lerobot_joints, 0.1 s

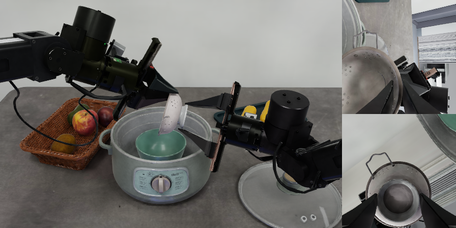R joints 29 63 21 48 -35 127, 251 -51 234, 46 89 3, -50 28 -82, 48. L joints -41 76 69 -22 26 -63, 258 -19 284, 31 -83 -46, -6 -50 87, 8. Camera -331 -7 581, 86 -2 -50, -2 -100 0
{"right_j1.pos": 28.8, "right_j2.pos": 63.4, "right_j3.pos": 20.7, "right_j4.pos": 48.1, "right_j5.pos": -35.3, "right_j6.pos": 126.8, "right_grip.pos": 55, "left_j1.pos": -41.2, "left_j2.pos": 76.2, "left_j3.pos": 69.2, "left_j4.pos": -22.0, "left_j5.pos": 26.1, "left_j6.pos": -63.0, "left_grip.pos": 9}

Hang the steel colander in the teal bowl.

{"right_j1.pos": 28.8, "right_j2.pos": 63.4, "right_j3.pos": 20.7, "right_j4.pos": 48.1, "right_j5.pos": -35.2, "right_j6.pos": 126.8, "right_grip.pos": 12, "left_j1.pos": -41.2, "left_j2.pos": 76.3, "left_j3.pos": 69.4, "left_j4.pos": -22.2, "left_j5.pos": 26.1, "left_j6.pos": -63.0, "left_grip.pos": 0}
